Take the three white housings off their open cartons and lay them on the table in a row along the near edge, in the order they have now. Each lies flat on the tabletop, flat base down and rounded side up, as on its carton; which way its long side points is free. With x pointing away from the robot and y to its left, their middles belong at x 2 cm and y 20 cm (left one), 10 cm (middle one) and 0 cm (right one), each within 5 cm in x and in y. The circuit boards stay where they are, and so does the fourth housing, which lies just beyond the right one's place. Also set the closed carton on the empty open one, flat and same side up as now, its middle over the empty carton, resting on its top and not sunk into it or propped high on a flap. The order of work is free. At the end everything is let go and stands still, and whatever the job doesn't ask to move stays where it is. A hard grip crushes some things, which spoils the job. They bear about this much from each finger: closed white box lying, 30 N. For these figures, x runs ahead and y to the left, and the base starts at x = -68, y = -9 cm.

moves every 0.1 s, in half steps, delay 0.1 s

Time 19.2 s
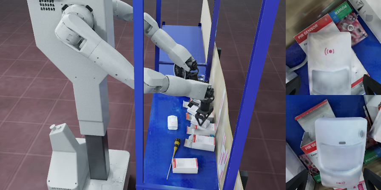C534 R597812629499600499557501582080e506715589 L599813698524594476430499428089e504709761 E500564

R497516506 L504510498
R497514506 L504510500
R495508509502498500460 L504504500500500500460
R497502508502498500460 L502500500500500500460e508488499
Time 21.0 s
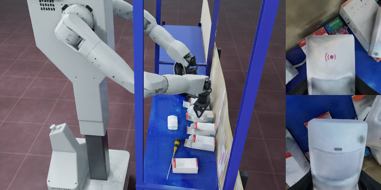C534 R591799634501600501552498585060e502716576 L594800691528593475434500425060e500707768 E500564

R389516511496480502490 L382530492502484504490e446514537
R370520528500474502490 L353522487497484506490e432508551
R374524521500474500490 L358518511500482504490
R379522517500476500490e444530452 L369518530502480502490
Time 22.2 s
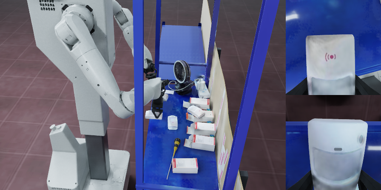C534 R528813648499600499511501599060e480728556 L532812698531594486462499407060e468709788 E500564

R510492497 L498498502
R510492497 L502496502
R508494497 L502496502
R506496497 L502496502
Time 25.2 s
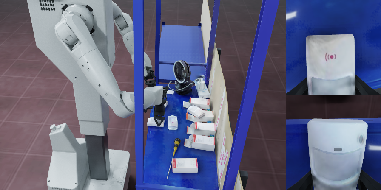C534 R531826647499600500513500599060e479731561 L533825699533594487463500407060e468715783 E500564

R500498500500500500519 L500496500500500502519
R500496500500500500517 L500496500500500500516
hold
R500478498 L500492500
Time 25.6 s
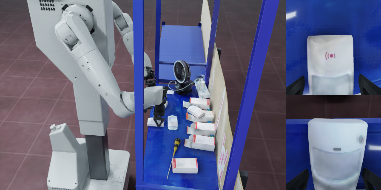C534 R531826647499600500513501599077e479731560 L533826699533594487463500407077e468715783 E500564

R500460498 L500484500
R500420500 L498472500
R505390491 L498462502
R514396466500526502500 L499450508
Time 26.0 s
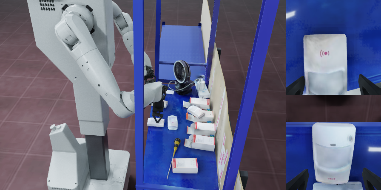C534 R529816648498600500511501599077e479730558 L532823697532594486462499407077e467714784 E500564

R517418442501548508500 L497444508
R513464420501560512500 L500434504
R503498411504564514500e446504452 L502430502
R493516412504566516500e436510455 L521434491500506500500
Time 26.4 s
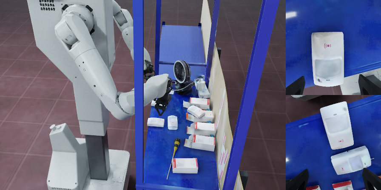C534 R536800639495600505544498590077e477726549 L530813698531594487463499407077e467710788 E500564

R490520417506564515500 L538440481500510500500
R496516418508564513513 L555454473502512498513e521506487
R502510417509566511513 L562464466500514498513e525514477
R504510413509566509507 L555480455498516498507
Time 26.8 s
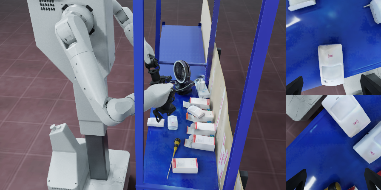C534 R537802622490598517584499555089e464728540 L540801694530594485455500411088e471708787 E500564

R500514415511564509500 L554492459500514500500
R496516418511564509500 L562490462500514498500
R496514418511564507500 L568484460500514498500
R496514420513564505500 L568482462500514498500
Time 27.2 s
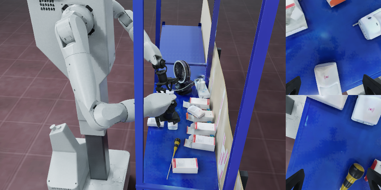C534 R540803609497596528599498516089e454728534 L549801687528594482447499415089e477711782 E500564

R494514420513564505500 L568484460500514498500e564490466
R491516423512564503500 L566486460500514498500e568484466
R491516427512564501500e412518503 L574482461500516498500e570482461
R491514429514564498500e409524515 L584476460502514496500
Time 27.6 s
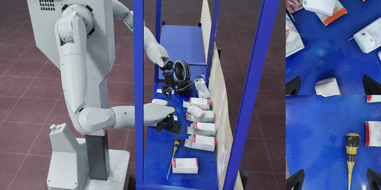C534 R543804593513593535595498470089e440729531 L558801680525594478438498421089e487711776 E500564

R493514426516570498500e404530526 L582472460502514496500
R495514424516576496500e402536542 L567480458500514498500
R495516422515578494500e400544560 L562488460500514500500e565470458
R492518420515582492500e401552580 L566488460500514498500e569464455
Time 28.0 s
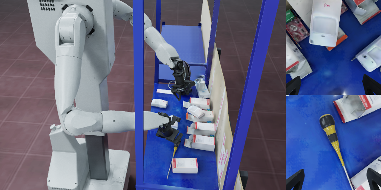C534 R546804577534588532572497431089e424735537 L573798672523594476430499429089e500708766 E500564

R492518418515584490500e407558600 L576482459500516498500e571462451
R490520421513584488500e418562621 L586480457499512494500
R491520427513582488500e434562637 L578484458499510492500
R496528434510578487500e459558646 L541508471500508496500
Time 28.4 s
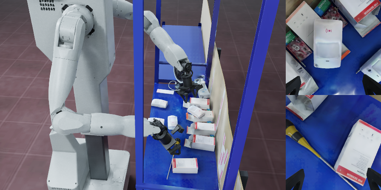C534 R548805561553583516533497406089e413744551 L587796664522594474424500436089e510704758 E500564

R504534431508578487500e480554655 L520524483e524492467
R506546449507560491500e501540621 L501530492e514496480
R506558465505542493500e513526587 L505516495
R501546494506520497500e510514547 L509498495
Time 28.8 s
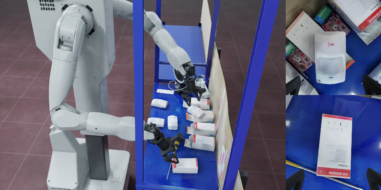C534 R549810551561579499502497400089e410750567 L587802663521594474422500437089e514704753 E500564

R499518510 L506498497
R505492505 L502496498
R505488495 L502496498
R504490498 L502496498
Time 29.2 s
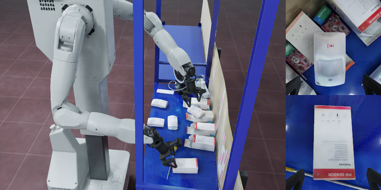C534 R549815552561579498497500400089e411752572 L588803662521594474422500437089e514704752 E500564

R502494498 L502496498
hold
hold
hold
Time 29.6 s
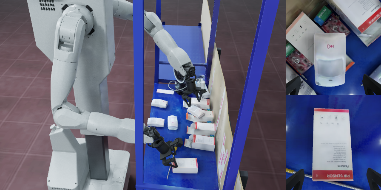C534 R549814552561579498497500400089e411752572 L588803662521594474422500437089e514704752 E500564

hold
R506500501 L504500498
R512502503 L506502497
R512500503 L506504497500502500500
R512502503 L506504497
R513504504 L510504499
R510504503 L508502497
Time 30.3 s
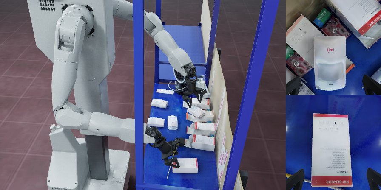C534 R552814551561579498497500400089e413752572 L589804661521594473422500438089e515705751 E500564

R512502503 L506504497
R514504502e515496490 L506506497
R513506504e513496490 L506506499
R512504503 L504506500
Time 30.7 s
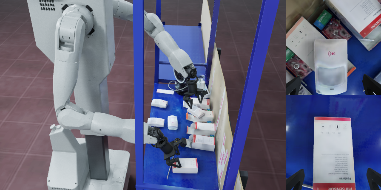C534 R554815553561579499497501400089e416752572 L590805660521594473422500438089e516705749 E500564

R511502493 L504508498
R511502493 L502508498500502500500
R512504497 L502508500
R512508497 L500508500
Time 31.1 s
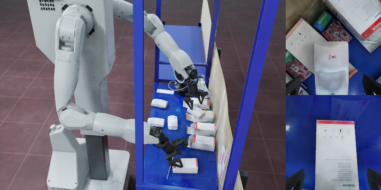C534 R557816553562579499497501400089e418752571 L591807660521594473421499438089e516706748 E500564

R508508499 L502508502
R508510499 L502508500
R508512499 L502510500
R506512501e509496491 L500510500e493512495
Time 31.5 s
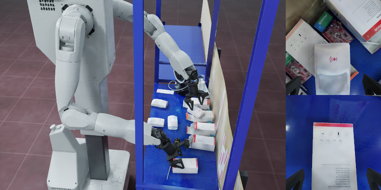C534 R558818552562579498497500400089e420752571 L592808659521594473421500438089e516706746 E500564

R506510501e509496491 L500510500e493512495
R506512499 L498512500
R505510491 L492516503
R505510493 L492514501
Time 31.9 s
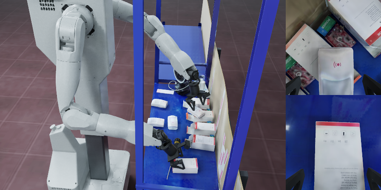C534 R560820554561579499497501400089e422752570 L593808659522594472421500438089e516707745 E500564

R506512497 L496512500
R504512498 L500510500
R506510499 L498512500
R506512501 L498512500
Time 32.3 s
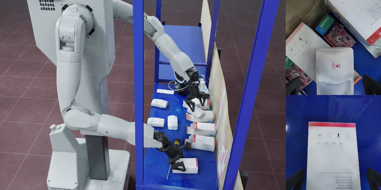C534 R561822552562579498496500400089e423752570 L594810659522594473422501438089e516708744 E500564

R506510501 L496512500
R504512501 L498512500
R506514503 L498512500
R505512505 L498510502
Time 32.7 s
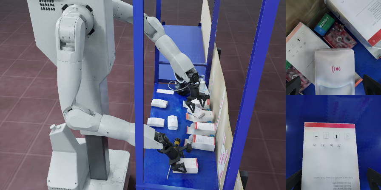C534 R561824551562579497496499400089e425752570 L594811658522594473422500438089e516709743 E500564

R503506506500500502477 L496508500500500502460
R501502506500500500477e501496494 L496506502500500502460e492508499
R500500504500500500489e501496492 L496504502500500500460
R499502504 L493508507502500500460
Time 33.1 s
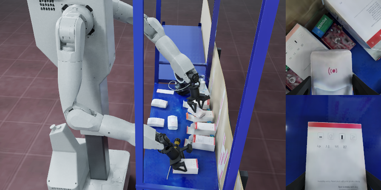C534 R562825552562579497496500400069e426752570 L594812657522593471421499438058e516710742 E500564

L495506507502500502460
L495504507502500502460
L497502506
L497502506
L497502504
L497502504
R498490498 L497484504
R498480498 L496468502
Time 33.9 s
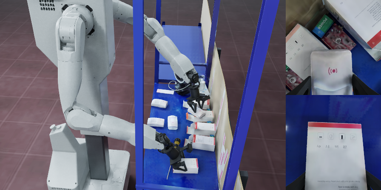C534 R563825553562579498497500400069e426752569 L594812658522594472421500438058e515710743 E500564

R500462500 L476448505498494500490
R504446501 L461432509496486499490
R515422506 L420458518496480499490
R524410511498504496500 L385498528498474500490
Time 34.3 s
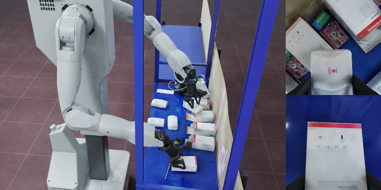C534 R561819554559581498497500400069e425752570 L587801660526593475427502431058e509711752 E500564

R544412533497510494500 L351528532499470504490
R557424551499514494500 L338530530497470504490e416526569
R568448580503514494500e553510568 L344518527496468502490e419516566
R574464592505514493500e562508575 L360508527496470502490
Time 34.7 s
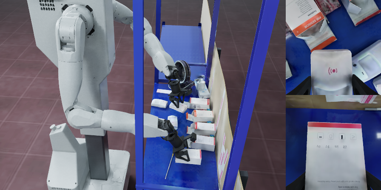C534 R569807559559580490487498401069e429753577 L555809666526595481442500418057e495716764 E500564

R565478571503514496500 L388504526496470499490
R557486555502514498500 L392504523496470499490
R541488539500510498500 L415502516496478499490
R532488528500506496500 L443498509498486500490
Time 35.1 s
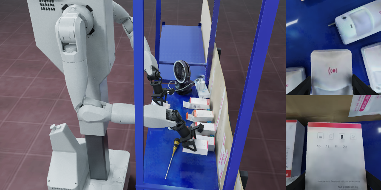C534 R578806570559580487479499402069e438754588 L537810671530594486457501410057e483719772 E500564

R518488514 L480492502498492498490e475506507
R512486503 L502490498498496498490e486504502
R508486497 L512488497
R508486497e503496490 L509490495
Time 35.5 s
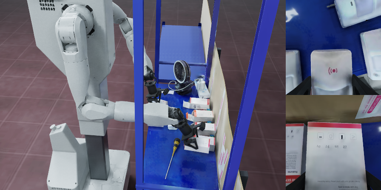C534 R580806574558580486478499402069e441754592 L530812673529595488461500408057e477721773 E500564

R508486497e503496490 L510490497
R507486495 L510490497
R506488497 L508490497498498496460
R504490500 L506492497498498498480
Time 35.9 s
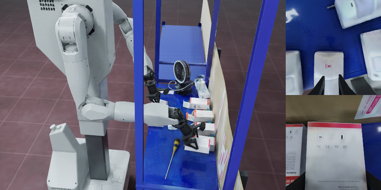C534 R580806573559580485477499403069e441754591 L531812673530595488462500408010e477721773 E500564

R502494500 L504494498
R500500500 L500500500
R500500500 L500500500
hold
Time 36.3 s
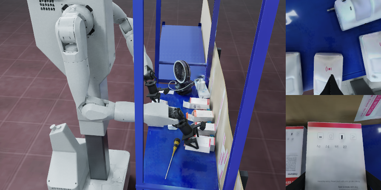C534 R581805573560579485477499403069e441754591 L531811672531594487462500408000e477721774 E500564

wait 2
L489504509500502500540
L478508519500502500540
L471512528502502498540
L469512528500504498540
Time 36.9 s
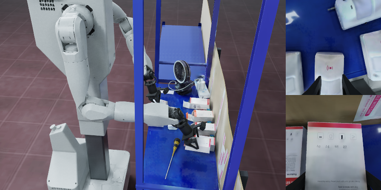C534 R581805573559579485477499403069e441754591 L531811674533594487461500408043e477720775 E500564

L474510517500504502540
L487504510500500502532
L500498502500500500515
L500496500500500500505
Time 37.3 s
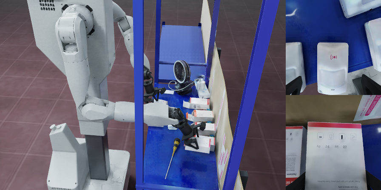C534 R581806573559579485477499403069e441754591 L526813677531594486460500408088e475718777 E500564

L500496498
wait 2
L504502498500500500491
L507506495500500500491
L507504493500502500495
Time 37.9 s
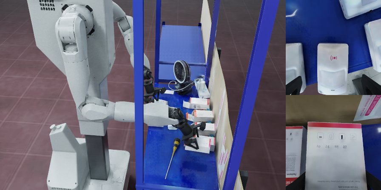C534 R581806573559579485477499403069e441754591 L527814677531594486460500408080e475719777 E500564

L509506495
L509508495
L508508497
L509508495
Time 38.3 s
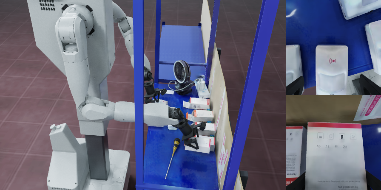C534 R581806573559579485477499403069e441754591 L527815676531594486460499408079e475720776 E500564

L509510495
L507508495
L507510495
L508512497
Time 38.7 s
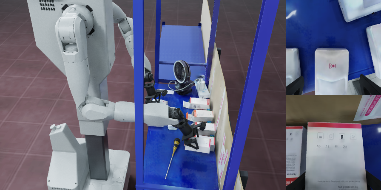C534 R581806573559579485477499403069e441754591 L529817675531594486460499409079e476721775 E500564

L506510499
L504510498
L506512497
L504512498
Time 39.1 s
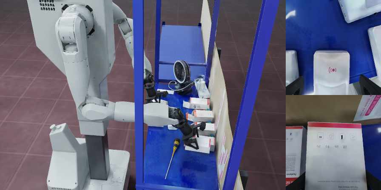C534 R581806573559579485477499403069e441754591 L530819675531594486459500409079e476721774 E500564

L504512498e493510491
L506512497e491512491
L504510498
L492516499
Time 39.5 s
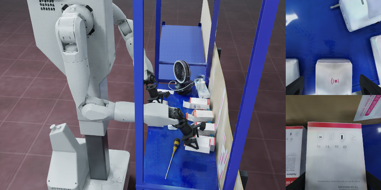C534 R581806573559579485477499403069e441754591 L534820674533593486460500408079e476723772 E500564

L492520499
L498516500
L502514498
L502514498
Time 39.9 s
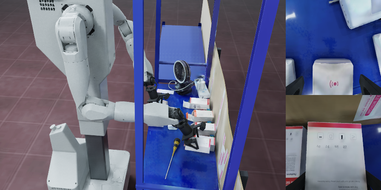C534 R581806573559579485477499403069e441754591 L533823674532594486459500409079e476724771 E500564

L500512498
L498506498500502500460
L498502500500502500460
L498502502502500500460
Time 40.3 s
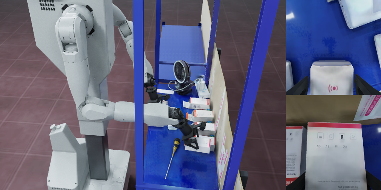C534 R581806573559579485477499403069e441754591 L533824674532594485459500409062e476725770 E500564

L500502502502500500460
L500502500500500500460
L500502500500500500460
hold
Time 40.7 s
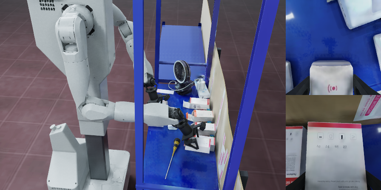C534 R581806573559579485477499403069e441754591 L533824673532594485459500409060e476724770 E500564

L500482502
L498462502
L504424498
L507396495498498500490
L528428484498496500490
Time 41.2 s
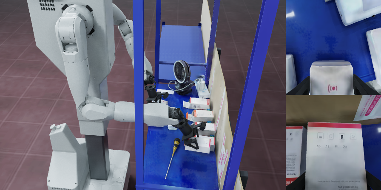C534 R581806573559579485477499403069e441754591 L530815673530594486459500409060e476723771 E500564

L547470474500494498490e509516475
L532494482e501520474
L504494481
L481502490
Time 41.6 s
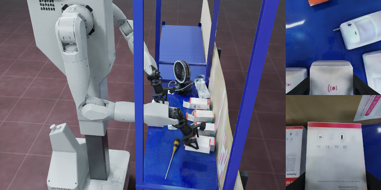C534 R581806573559579485477499403069e441754591 L541809670534593488463501407060e478724770 E500564

L488502499
L498494498
L502492500
L500494500
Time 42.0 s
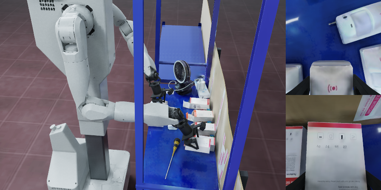C534 R581806573559579485477499403069e441754591 L538810670532594488462501407060e477724770 E500564

hold
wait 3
R508498517 L500508500
R516498532 L500516500
R535496568502498500500 L502534500
